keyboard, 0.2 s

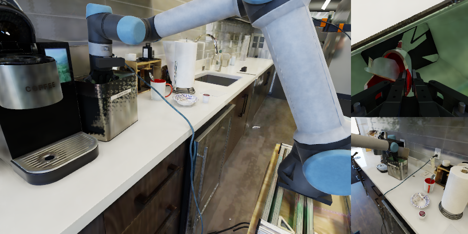R -261 243 693, -7 100 4, -70 -1 -72, 7. Camera 378, 3 41 91, 100 -6 0

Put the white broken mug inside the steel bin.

> f2 x7
